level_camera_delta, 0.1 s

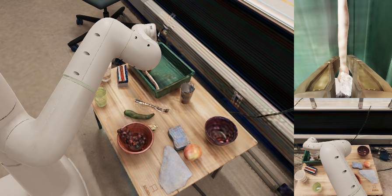R -1 889 959, 2 100 1, -88 2 -48, 24. Camera 917, 0 76 65, 100 0 0

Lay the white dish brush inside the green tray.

R500499500500500500519
